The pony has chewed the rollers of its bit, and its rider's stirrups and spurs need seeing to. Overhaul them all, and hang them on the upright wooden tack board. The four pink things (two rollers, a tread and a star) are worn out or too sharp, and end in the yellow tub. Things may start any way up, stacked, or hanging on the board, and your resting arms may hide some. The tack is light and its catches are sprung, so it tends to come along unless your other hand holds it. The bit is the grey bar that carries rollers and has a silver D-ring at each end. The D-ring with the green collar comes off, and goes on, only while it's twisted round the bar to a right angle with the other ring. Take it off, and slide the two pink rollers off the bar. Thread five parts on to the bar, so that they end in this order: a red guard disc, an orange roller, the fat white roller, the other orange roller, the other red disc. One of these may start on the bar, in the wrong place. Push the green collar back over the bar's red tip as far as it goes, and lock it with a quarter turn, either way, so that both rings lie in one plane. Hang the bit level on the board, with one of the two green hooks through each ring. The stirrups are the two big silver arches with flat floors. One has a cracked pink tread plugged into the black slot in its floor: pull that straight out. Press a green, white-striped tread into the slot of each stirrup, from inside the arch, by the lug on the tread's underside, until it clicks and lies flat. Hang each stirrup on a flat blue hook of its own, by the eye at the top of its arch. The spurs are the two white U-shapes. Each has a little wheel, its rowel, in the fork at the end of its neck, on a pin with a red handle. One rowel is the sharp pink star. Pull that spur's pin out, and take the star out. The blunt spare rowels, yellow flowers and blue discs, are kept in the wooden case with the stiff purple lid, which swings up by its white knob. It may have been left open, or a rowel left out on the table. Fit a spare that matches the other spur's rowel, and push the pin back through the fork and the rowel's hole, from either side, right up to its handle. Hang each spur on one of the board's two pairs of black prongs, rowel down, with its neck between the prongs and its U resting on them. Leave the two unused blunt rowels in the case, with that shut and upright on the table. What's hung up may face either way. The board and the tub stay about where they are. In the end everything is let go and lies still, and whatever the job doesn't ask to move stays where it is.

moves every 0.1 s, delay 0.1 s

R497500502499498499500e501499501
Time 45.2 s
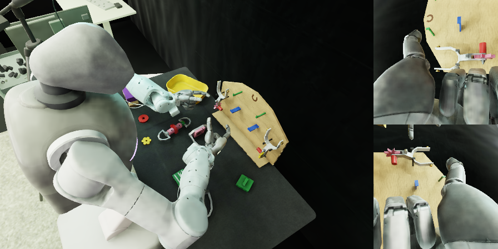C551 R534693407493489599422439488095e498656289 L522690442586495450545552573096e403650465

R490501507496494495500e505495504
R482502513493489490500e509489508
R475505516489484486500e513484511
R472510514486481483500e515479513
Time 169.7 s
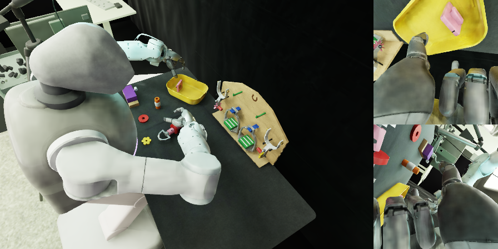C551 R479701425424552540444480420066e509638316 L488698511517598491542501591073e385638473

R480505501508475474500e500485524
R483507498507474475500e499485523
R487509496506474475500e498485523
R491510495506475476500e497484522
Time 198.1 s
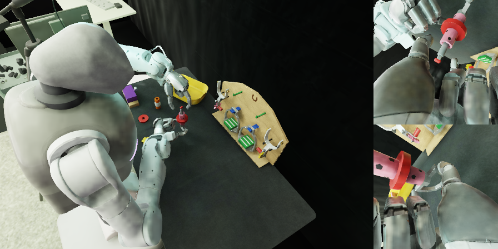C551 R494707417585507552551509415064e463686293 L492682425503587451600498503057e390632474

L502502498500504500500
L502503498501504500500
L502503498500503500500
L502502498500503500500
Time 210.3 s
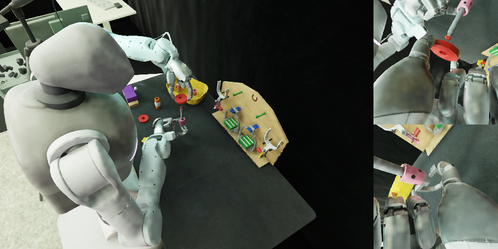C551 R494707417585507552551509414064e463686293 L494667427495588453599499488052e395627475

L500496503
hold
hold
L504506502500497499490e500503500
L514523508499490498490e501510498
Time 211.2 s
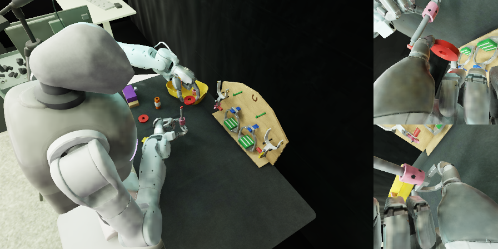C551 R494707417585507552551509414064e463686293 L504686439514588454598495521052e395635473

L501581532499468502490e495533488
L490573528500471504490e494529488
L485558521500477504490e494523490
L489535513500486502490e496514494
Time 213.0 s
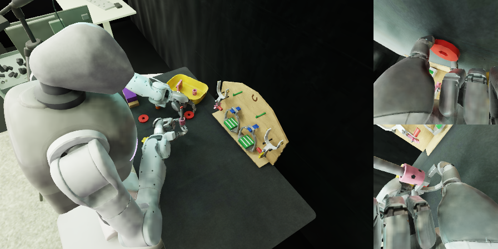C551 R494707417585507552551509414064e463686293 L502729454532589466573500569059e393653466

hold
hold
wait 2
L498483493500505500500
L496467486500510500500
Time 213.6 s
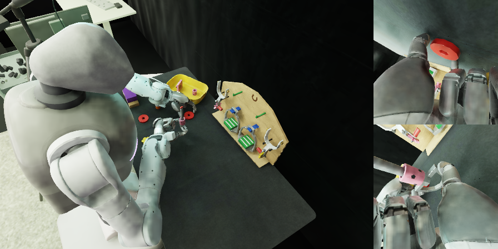C551 R494707417585507552551509414064e463686293 L502728453531589466574500568067e393652466

L496465482501514499500
L495468477501516499500
L494469476500516500500
L494469477500517500500
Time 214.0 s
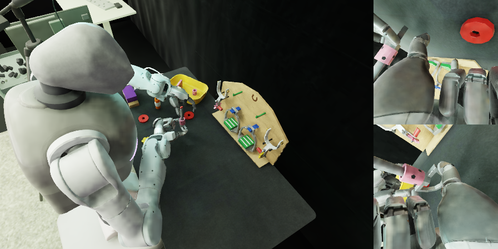C551 R494707417585507552551509414064e463686293 L500714444524588460587499550067e390646470

L494468477500517500492
L495468476500516500492
L495472477500516499492
L495475478500517499495
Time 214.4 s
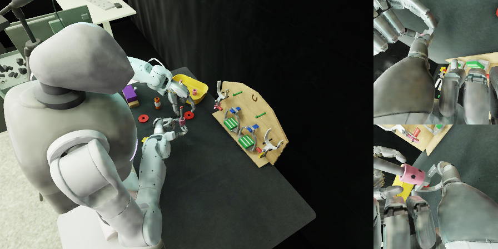C551 R494707417585507552551509414064e463686293 L497700433513588455597500526060e391641472

L497486486500512500500
L499496493500507500500
L499499496501506500500
L499499496501505500500
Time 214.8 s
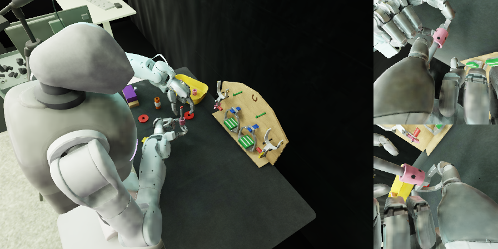C551 R494707417585507552551509414064e463686293 L496695428505588453600499510056e393639472

L499499496500504500500
L499499496500504500500
L500500497500504500500
L500500498
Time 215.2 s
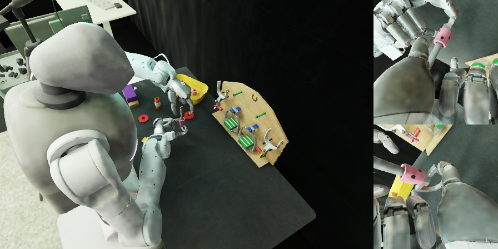C551 R494707417585507552551509414064e463686293 L495694426502588453600499503056e395638472

L499500498500503500500
L499501497500505500500
L500501497500505500500
L500500497500504499500
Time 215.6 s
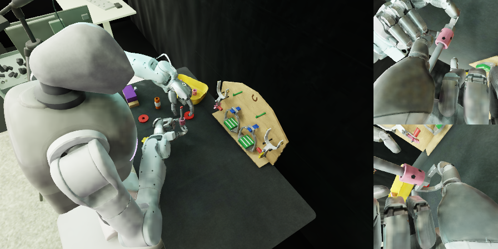C551 R494707417585507552551509414064e463686293 L495695425500588453600499497056e396638472

L499501496500505499500
L499501496500505500500
L500500497500504500500
L500500498500503500500
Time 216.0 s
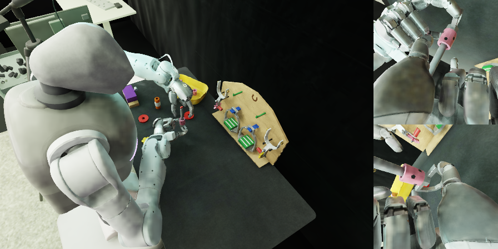C551 R494707417585507552551509414064e463686293 L495695423497588453600499490056e398639471

hold
hold
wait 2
L499505498
L499510496
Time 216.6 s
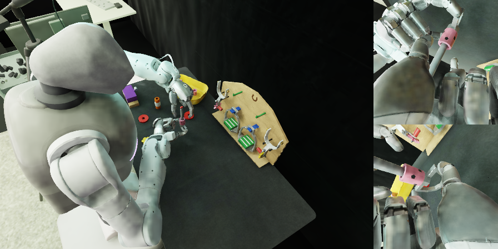C551 R494707417585507552551509414064e463686293 L495695423496588453599499489056e399639471

L500510495
L500509495500501499500
L500508496
L500506496
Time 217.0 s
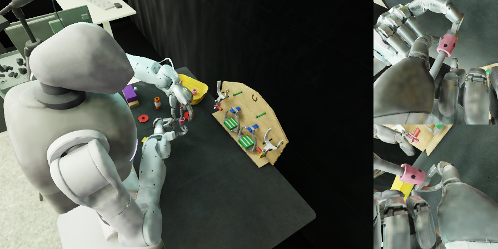C551 R494707417585507552551509414064e463686293 L494699421496588453599498488056e400640471

L500503498499500500460
L500501500500500500460
L500500500500500500474
L500500500500500500478
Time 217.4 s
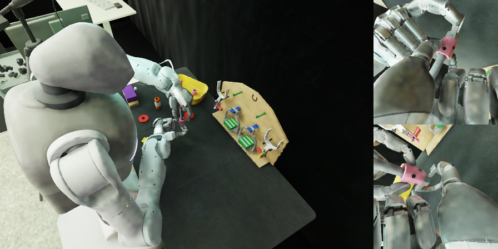C551 R494707418585507552551509415064e463686293 L494701420496588453599498487025e400641470

L500500500500500500478
L500500500500499500478
L500485500
L500470500
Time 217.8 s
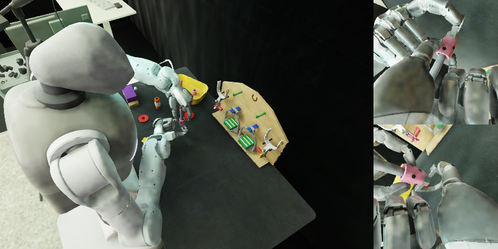C551 R494707417585507552551509415064e463686293 L494699420496588453599498488025e400640470

L500466501
L500467501
L500467501
L500466501
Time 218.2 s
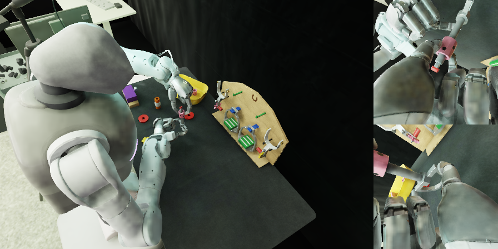C551 R494707417585507552551509414064e463686293 L494685420496588453599498488025e398635472

L499466501
L499467501
L497466504
L495464507
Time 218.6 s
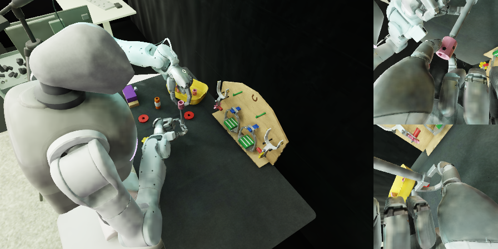C551 R494707417585507552551509414064e463686293 L494670420496588453599498488025e396631474

L497479505
L500495502
hold
hold
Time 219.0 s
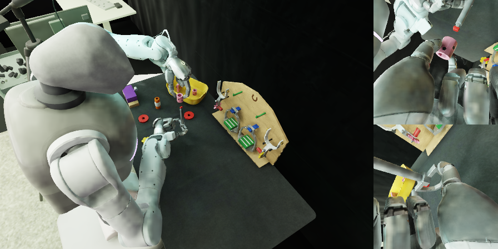C551 R494707417585507552551509414064e463686293 L493663422496588453599498488025e395628475

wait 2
L503504505500499500490e501501500
L513514522503494500490e502504499
L524527543506487499490e504509498
L529539561509481500490e505513497
L525550575511478501490e506515496
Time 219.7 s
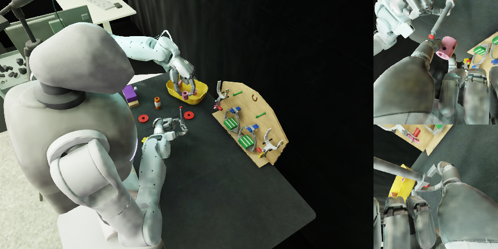C551 R494707417585507552551509414064e463686293 L500672436503591459600498503025e396631474

L517557584513478502490e506516495
L506562588515478504490e506518494
L494561585515479505490e505518493
L484556577514482506490e504517494
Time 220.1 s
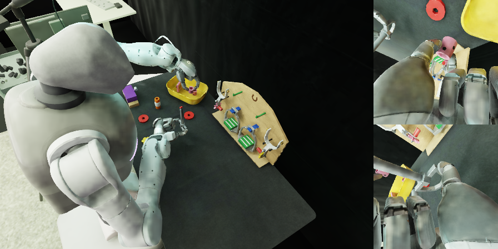C551 R494707417585507552551509415064e463686293 L505697474509598482593498536025e398638472

L479548564512485506490e503514494
L479536546509489505490e502511495
L486520526506494503490e501506497
L496507509502498501490e501502499
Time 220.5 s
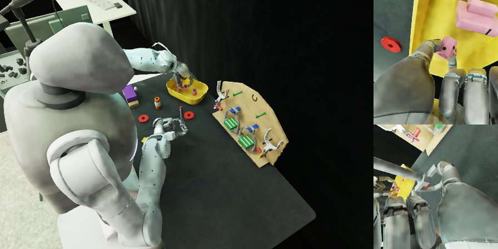C551 R494707417585507552551509415064e463686293 L497716499502600500584498554025e399643469

hold
hold
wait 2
L500504500
L500509500
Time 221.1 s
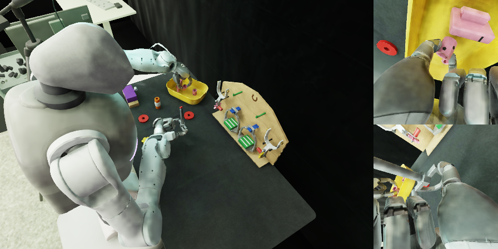C551 R494707417585507552551509415064e463686293 L497717500502600500584498554025e400644469

L500512500
L500512500
L500507499500500500520
L500502499500500500520
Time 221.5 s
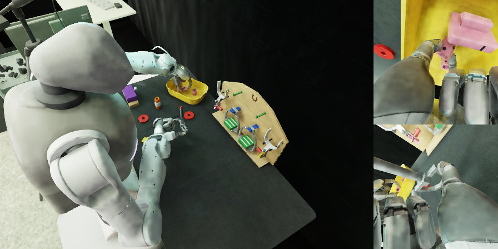C551 R494707417585507552551509415064e463686293 L497721500502600500584498554025e401645468

L500500500501500500514
hold
hold
hold
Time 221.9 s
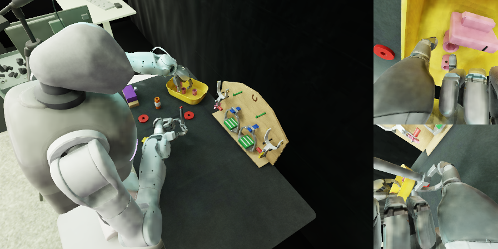C551 R494707417585507552551509415064e463686293 L497722500502600501584498554039e401645468

hold
L500485500
L500470500
L501463489
L501463475
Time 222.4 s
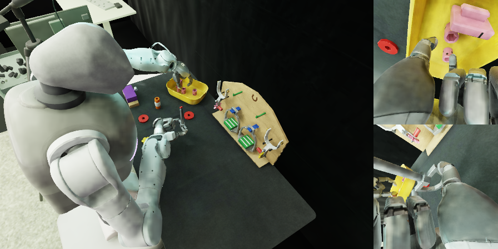C551 R494707417585507552551509415064e463686293 L497713499502600501584498554039e398643470

L501463471499500500530
L500462471499500500530
L501462471500500500513
L501463471
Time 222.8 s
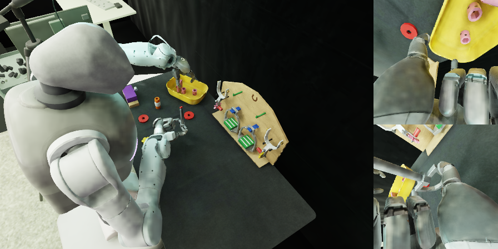C551 R494707417585507552551509415064e463686293 L497696486502600501584498554067e392638473

L500479484
L500496498
hold
hold
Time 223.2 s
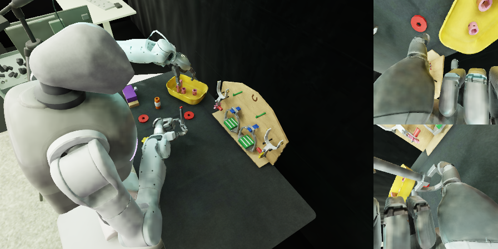C551 R494707417585507552551509415064e463686293 L498689481502600501584498554067e391637473

hold
L501505495499500499500e500504499
L506518485495499495500e499513496
L510534473490497491500e497525492
L509545464485494489500e494534487
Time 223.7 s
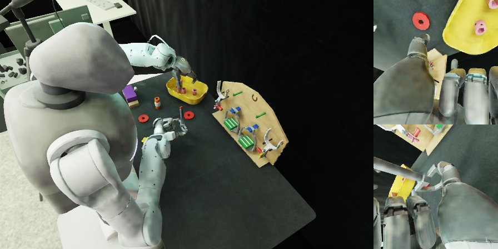C551 R494707417585507552551509415064e463686293 L500695476508600495583496556067e390641472

L505548462483490488500e490538483
L499547465483487488500e486537481
L493542471485487490500e484533480
L491533480488488493500e485525483
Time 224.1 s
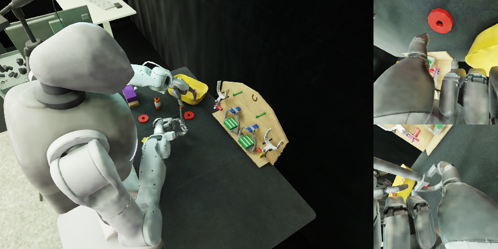C551 R494707417585507552551509415064e463686293 L501715461528593475572497569067e386655465

L493519489493492496500e490514489
L497507496497497499500e496505496
hold
hold
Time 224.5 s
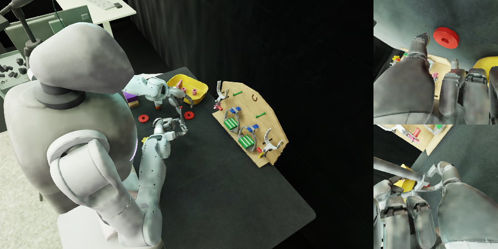C551 R494707417585507552551509415064e463686293 L498722457535589469565500576067e382662461

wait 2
L501505499
L503510497
L504511496
L503510496
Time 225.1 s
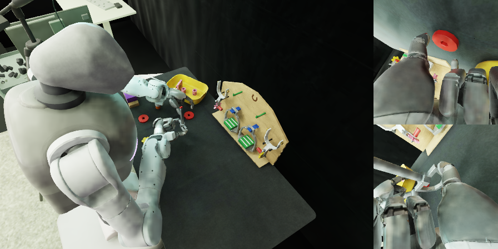C551 R494707417585507552551509415064e463686293 L499725456535588469565501576067e384663460

L503509496
L504509496
L504508497
L503506498
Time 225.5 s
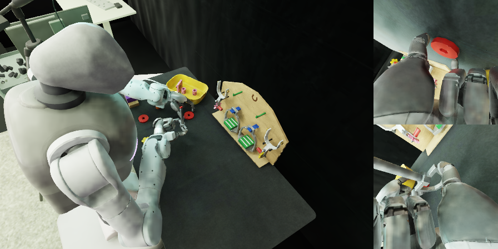C551 R494707417585507552551509415064e463686293 L501729454535588469565501576067e386665458

L502503499501500499460
L501501500501500499460
L499501501500500501460
L499501501500500501460
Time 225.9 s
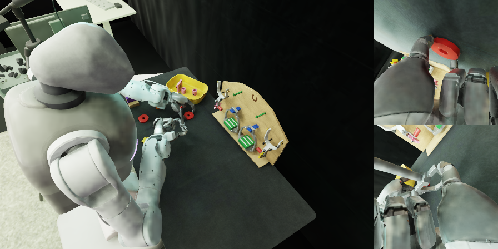C551 R494707417585507552551509415064e463686293 L502729454536588469565500576054e387665458

L499501500500500500460
L498478497500508500490
L497455494500516500490
L497448490501517499490
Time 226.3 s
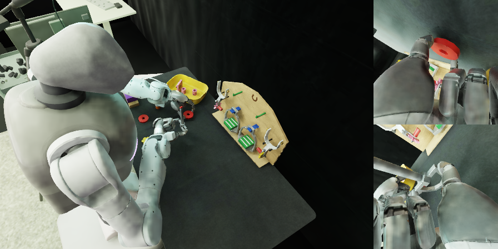C551 R494707417585507552551509415064e463686293 L501723452533588466572500569054e386662460

L494451484501518500490
L494452482500518500490
L494451482500518499490
L494452481501519499490
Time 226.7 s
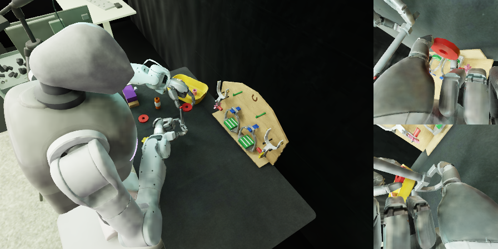C551 R494707417585507552551509415064e463686293 L499701445522588458589500547054e384653466

L494452481501518500490
L495451481500518500490
L495451481500518499490
L495458479500518499490
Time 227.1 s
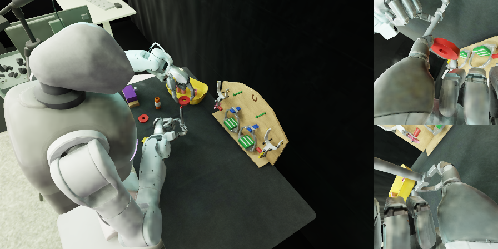C551 R494707417585507552551509415064e463686293 L496679436510588454598499519054e387646470

L495466477500518500490
L497484484501510500490
L499499492501504500490
L499503494
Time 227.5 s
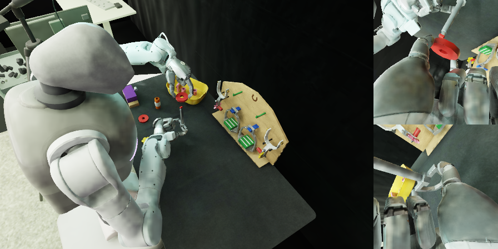C551 R494707417585507552551509415064e463686293 L495668428501588453600498499054e392643471

L500502495500502500490
L499502495
L499502496500502500490
L500502496
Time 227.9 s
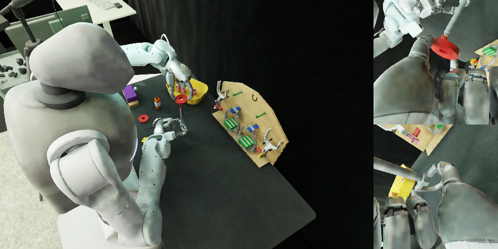C551 R494707417585507552551509415064e463686293 L494669426500588453600499497054e393643471

L500502496500501499490
L500502497
L500502497500502500490
L500501497
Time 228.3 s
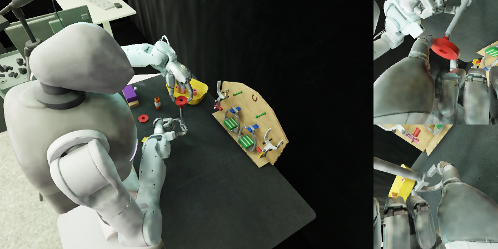C551 R494707417585507552551509415064e463686293 L494670425499588453600498495054e393644470

L500501497
L499502497500501500490
L499502496
L500502496500502500490
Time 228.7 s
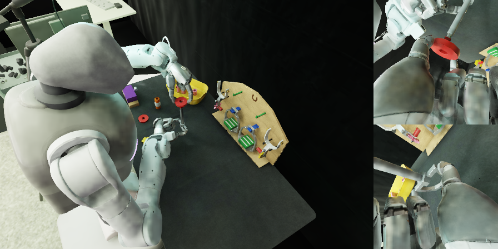C551 R494707417585507552551509415064e463686293 L494670423498588453600498493054e394644470

L500502497
L500501497
L500501498501501500490
hold
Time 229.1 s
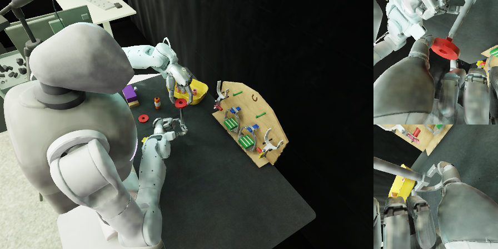C551 R494707417585507552551509415064e463686293 L494671422497588453600498491054e394644470

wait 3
L500501500
L499503500
L499504500499500499490
L500504500
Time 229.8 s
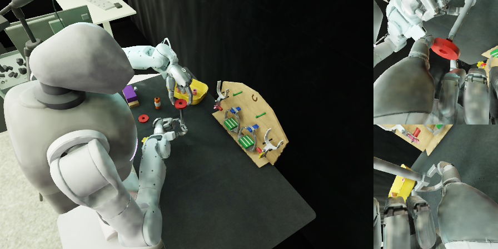C551 R494707417585507552551509415064e463686293 L494672421497588453599498490054e395644470

L500503500
L500503500
L500503500
L500504500
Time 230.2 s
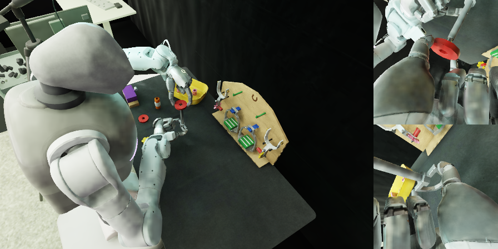C551 R494707417585507552551509415064e463686293 L493673421497588452599498490054e394645470

L500504500
L500503500
L500503500
L500504500
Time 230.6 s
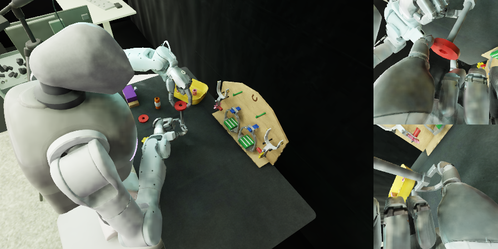C551 R494707417585507552551509415064e463686293 L493675421497588452599498490054e394645470

L501504500
L501503500
L500504500
L500504500
